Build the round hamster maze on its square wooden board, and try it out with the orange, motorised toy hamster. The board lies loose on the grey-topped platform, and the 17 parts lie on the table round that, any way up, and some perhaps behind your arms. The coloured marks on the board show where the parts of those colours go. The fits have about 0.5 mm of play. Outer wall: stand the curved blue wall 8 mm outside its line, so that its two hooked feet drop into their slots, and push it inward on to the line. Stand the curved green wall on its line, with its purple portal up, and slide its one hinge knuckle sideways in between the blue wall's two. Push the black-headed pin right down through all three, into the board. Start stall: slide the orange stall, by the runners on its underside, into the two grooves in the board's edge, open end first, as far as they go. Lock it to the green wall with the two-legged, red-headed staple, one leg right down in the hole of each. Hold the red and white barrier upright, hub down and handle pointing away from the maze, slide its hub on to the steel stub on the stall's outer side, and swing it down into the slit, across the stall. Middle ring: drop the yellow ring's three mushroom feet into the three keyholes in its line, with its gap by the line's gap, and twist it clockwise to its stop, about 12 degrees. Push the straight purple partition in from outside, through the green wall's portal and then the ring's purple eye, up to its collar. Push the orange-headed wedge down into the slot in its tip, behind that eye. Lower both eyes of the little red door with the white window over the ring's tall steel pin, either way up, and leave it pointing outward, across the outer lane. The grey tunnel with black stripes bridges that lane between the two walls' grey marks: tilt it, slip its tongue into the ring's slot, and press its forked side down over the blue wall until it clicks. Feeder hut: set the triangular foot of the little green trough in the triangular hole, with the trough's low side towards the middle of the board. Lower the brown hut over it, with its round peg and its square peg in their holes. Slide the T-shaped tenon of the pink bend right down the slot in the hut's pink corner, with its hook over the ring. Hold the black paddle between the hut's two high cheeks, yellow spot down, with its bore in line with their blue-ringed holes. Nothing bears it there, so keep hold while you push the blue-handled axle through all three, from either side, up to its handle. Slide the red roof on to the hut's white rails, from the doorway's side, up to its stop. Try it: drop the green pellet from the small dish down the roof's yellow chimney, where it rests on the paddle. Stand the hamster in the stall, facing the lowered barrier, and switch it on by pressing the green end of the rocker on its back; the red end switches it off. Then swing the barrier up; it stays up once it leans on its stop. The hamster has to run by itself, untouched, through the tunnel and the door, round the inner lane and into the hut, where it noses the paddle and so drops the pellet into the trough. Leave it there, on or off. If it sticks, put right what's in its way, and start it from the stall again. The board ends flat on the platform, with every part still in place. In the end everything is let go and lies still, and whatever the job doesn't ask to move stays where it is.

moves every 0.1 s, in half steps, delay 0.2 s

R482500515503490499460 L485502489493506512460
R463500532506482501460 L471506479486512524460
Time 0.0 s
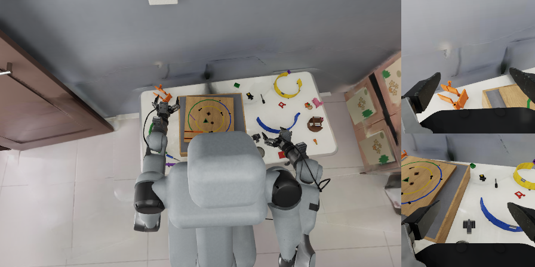C572 R590774346475558578595502530101e591738198 L456775395512528595599499488101e443767231

R449502542506476501460e578506542 L460500477487514527460
R445504545507472499460e589502550 L468498480486514524460e411466503
R455506534505476498463 L475498483489512519462e426470504
R455508534504474498476 L476498482489514519475
R446506538506468494490 L469504478486518524489
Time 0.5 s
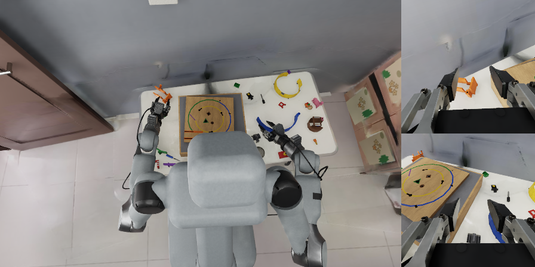C572 R579774354461554575588499547040e604739206 L450777390515541590596515477042e428761231

R464502528505478496500 L474498485492512518500
R467506525503478495500 L474500485490512517500
R459510532503468490500e573492578 L474506476485520522500e412436513
R461510536505464487500e580486594 L458500476485522526500e399418516
R469516531503466483500 L461504476483524525500
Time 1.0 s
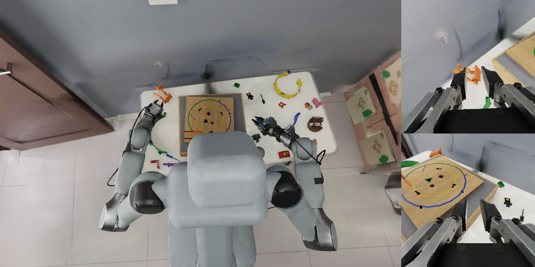C572 R568775361446553566574493566023e618741221 L444778386519553582588528461024e411752233

R483520530502468480500 L462506474483524522500
R492516530503468479500 L458506476483524522500
R509520528499470477500 L460504477484526521500e430402527
R518520524499472474500 L462504478483528518500e436398533
R538520526498476471500 L460508477482528520500
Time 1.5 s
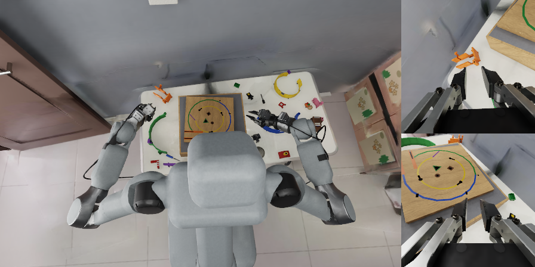C572 R562779368438562549548481585023e636735244 L436779379524569568569537438024e390731238

R548516525496478470500 L460510477481526517500
R561512526496482470500 L463506479482526515500
R568508522496484470500 L463506484485526514500
R552506518497490480500 L472504489490518510500
R549500514498494483500 L475504491490514506500
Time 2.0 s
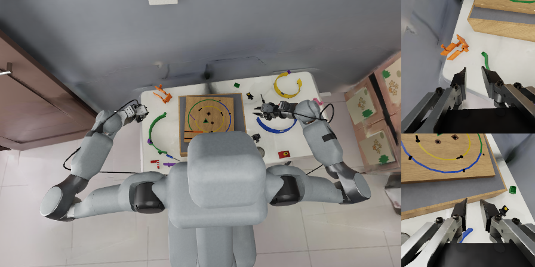C572 R573785373448578534523474594023e645724263 L428781372529582549545534417024e379710246

R552500509496494482500 L481504489490516506500
R550494512497494485500 L478502494492512507500
R541498509498496487500 L485502494494510503500
R528500507498498492500 L490502497496508502500
R521498503497498494500 L489504496495506504500
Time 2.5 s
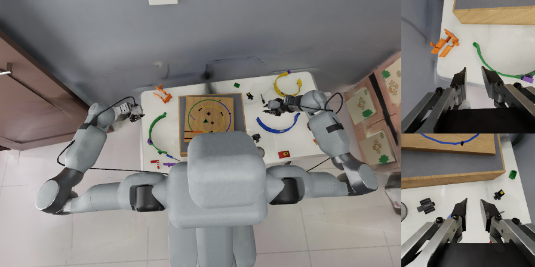C572 R586785375459586529513474596023e648717270 L423782369530588537530528409024e378706251

R521498503498498495500 L491504495495508502500
R519496504498500495500e508476507 L492504498495508502500
R517498503498500495500e508476507 L492506498496506502500
R517498503 L497504498497506501500
R513500501499500497500 L495506497496506500500
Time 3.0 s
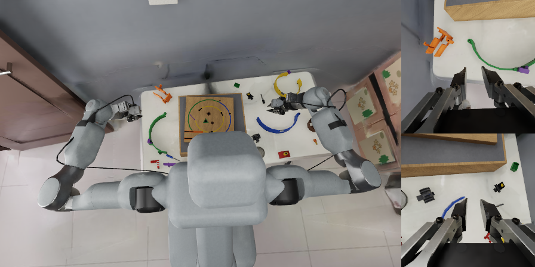C572 R592785376464589527510475596023e649714272 L421783368530590531523525406024e378708254

R515500502498500495500 L494504499497506501500
R512498502 L494504499497504501500
R506498501 L497502498
Re503486502
Re503488502
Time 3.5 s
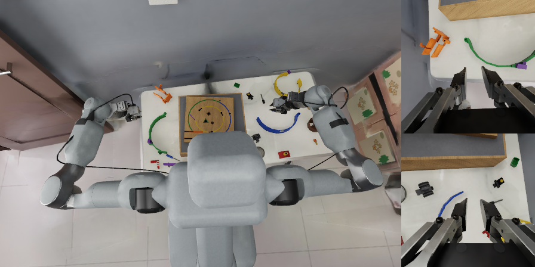C572 R595784377466590527509475596023e649712273 L420783367531591527519522404024e378709255

hold
hold
hold
R506508497505500496500 L523504499495500497500
R514518492507500492500 L545508498492500493500
R517526482506500490500 L566508501490500490500
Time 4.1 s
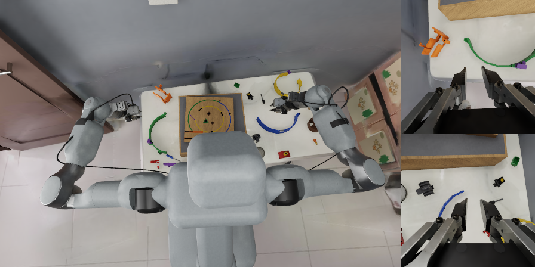C572 R595785377467590527509474596023e650710272 L420784367531591526519521404024e379711256

R518526480506502490500 L571508501486502488500
R516524479503500490500 L570506503489502487500
R519528479501500489500 L564508504488500489500e508514539
R523532479501500489500 L569508500485500489500e508508543
R524534477500498488500 L569510500485500489500
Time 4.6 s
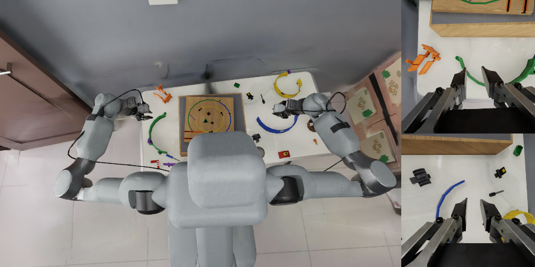C572 R600791374475591533507468594023e652702268 L437786366540590516520509402024e382721264

R524534477498498487500 L572508499485500489500
R524534477495498488500 L572508499485500489500
R524536477494498490500 L571508501488502489500e513506542
R523534479492498491500 L571510501487500490500e509498544
R525532480490498490500 L566512501484500491500
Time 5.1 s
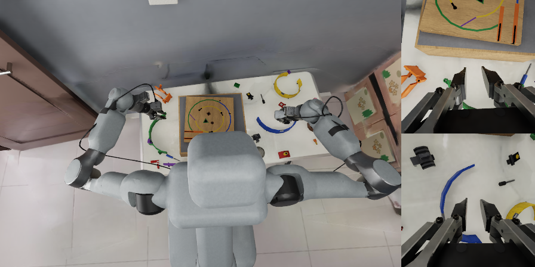C572 R607799369485594532502468595023e653698267 L455788366549587504519494402024e387726275

R523530483490498490500 L572510499485502489500
R522528485489498491500 L570510498484500491500
R519526488487498495500 L572510499484500491500e517500547
R520526488487498495500 L572510499485500489500e515492547
R519524490487498495500 L564514500485500494500
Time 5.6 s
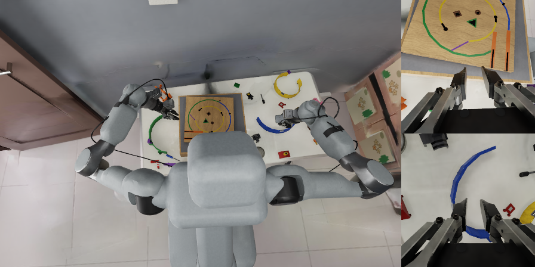C572 R614807363493597522497478597023e652705268 L473791365557582493518479404024e392730286

R516524488485498494500 L570512498484502491500
R515522490485498494500 L573510497484502491500
R514520492486498497500 L567512499484500491500e528498548
R513520493485498498500 L570510498483500490500e527492550
R514520492486498497500 L562516500484502496500
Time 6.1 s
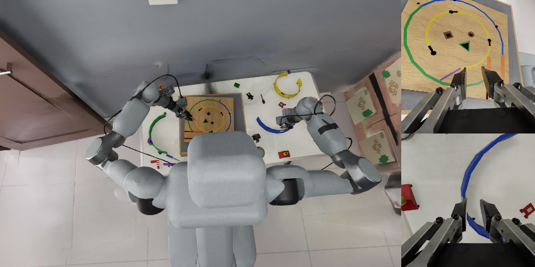C572 R618813359498600509493491599023e649714273 L492793365563575481515465408024e400732297

R510518494486500497500e493506533 L563514499485502494500
R507516495488500498500e495498534 L557510498486502492500
R509514496488498498500 L545510498487500495500e521488535
R507512495489498499500 L535508499490500497500e512478532
R504508498494500499500e499492518 L520510502496500500500
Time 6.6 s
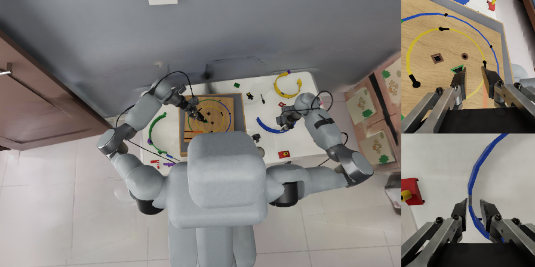C572 R621818357500600496492504600023e646718279 L508796364568567471510452413024e408734307

R503508499e504482514 L519510499
R505510498 L518508496497500498500e505486516
R504510498 L516508493e501480519
R503508499 L508512498
R501508498497500501500 L510508499497500501500
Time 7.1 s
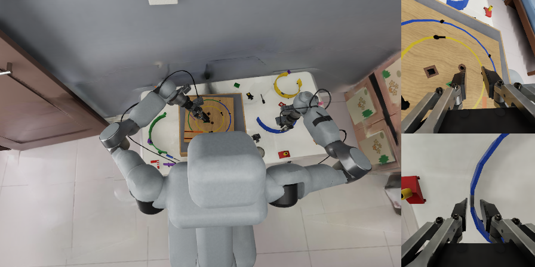C572 R622820356501600492491508599023e646717283 L515798363570564468509448415024e411731312

R499510497e502486513 L513506498
R501508498e504480514 L511506497497500498500e503482515
R507504499 L508504498e497476517
L497506501
L497502501
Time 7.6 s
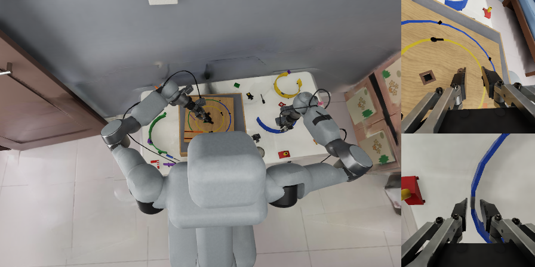C572 R622822356501600491491509599023e646716284 L518799363570563466508446416024e412729315

hold
hold
R501512498
R501522498498500499500
R500520496
R498518495
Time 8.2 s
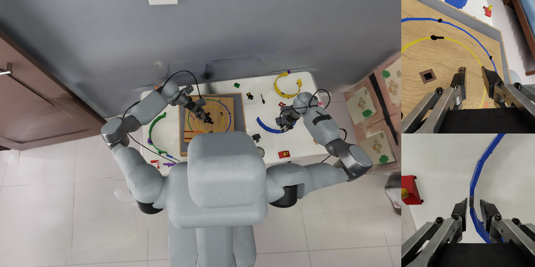C572 R622823356501600491491509599023e646716285 L517800363569563466508446416024e412727316

R502516497e501492507
R500516496e501490510
R504506498
R504506498
R501510498
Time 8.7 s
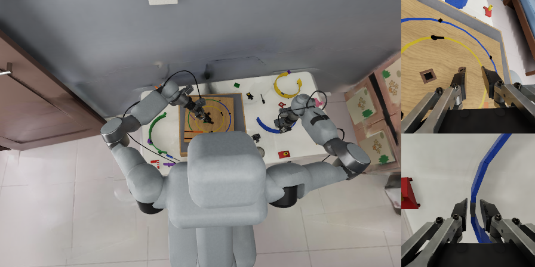C572 R622828355501599490491510599023e645716286 L517800363570563466508446416024e411727316

R502512497
R500512496
R500508496500500500477
R499504497500500500477e501492507
R499502497497500501487e501492507
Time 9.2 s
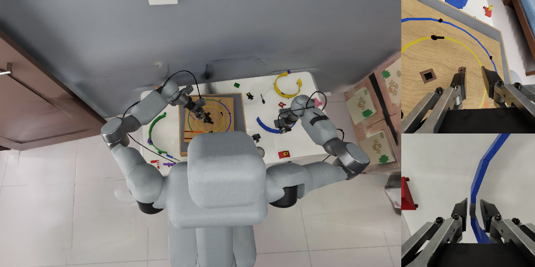C572 R622830355501600490491510599018e645717287 L517800363570563466508446416024e411727316

R501502498498500499493
R501502498500500500493
R499500497500500500493
hold
hold
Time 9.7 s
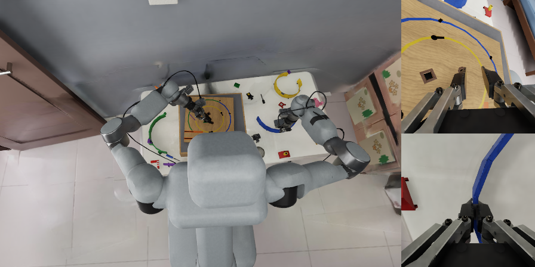C572 R623830355501600490492510599008e645715287 L517800363570563466508446416024e411727316

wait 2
R497478498500494500493
R491454500500490500493
R469430506502480504493
R451418509504470505493
R435414509505464503493
R428416510505462503493
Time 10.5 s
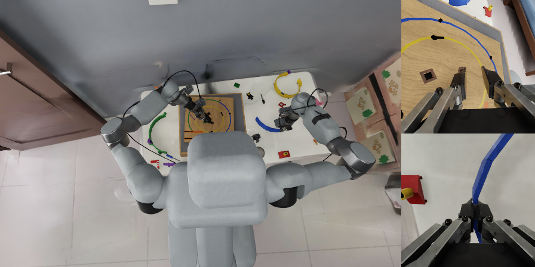C572 R619820354501599490481510598008e647712286 L517800363570563466508446416024e411727316

R416426510506462506493
R412436510507462504493e495490525
R413458508505466503493e490496534
R419474505503470502493
R431484505502476501493
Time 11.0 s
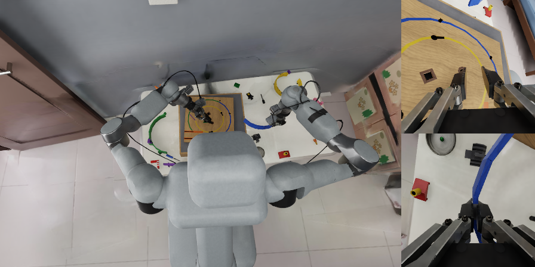C572 R601802355501600494451505587008e647709289 L517800363570563466508446416024e411727316

R428488505502476504493
R426494504502474504493e482502540
R432496503502474501493e483496543
R431496505503474502493
R428498505503474502493
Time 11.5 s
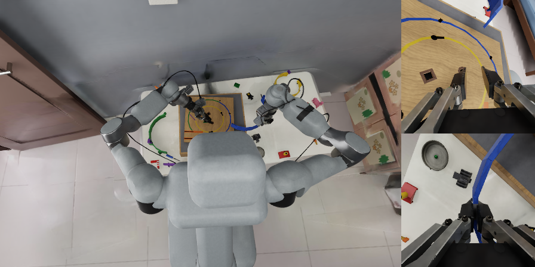C572 R583800356500600496432503574008e643711298 L517800363570563466508446416024e411727316

R427498503502476501493
R427498503502476501493e471498550
R428498505503474502493e469494551
R428498505503474502493
R434500504503476502493
